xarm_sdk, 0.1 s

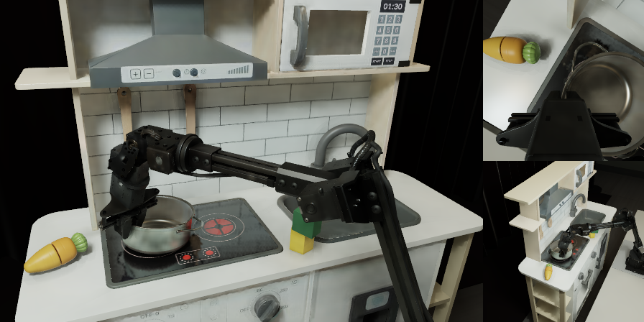R 360 264 114, 28 15 -95, 46 -89 0, 7. Camera -185 330 451, 83 -39 -39, -41 -91 3
arm.set_servo_cartesian([359.8, 264.1, 113.6, -179.7, -18.5, 27.5])
arm.set_gripper_position(121)

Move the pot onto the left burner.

arm.set_servo_cartesian([366.1, 264.8, 103.9, -180.3, -18.9, 27.4])
arm.set_gripper_position(0)
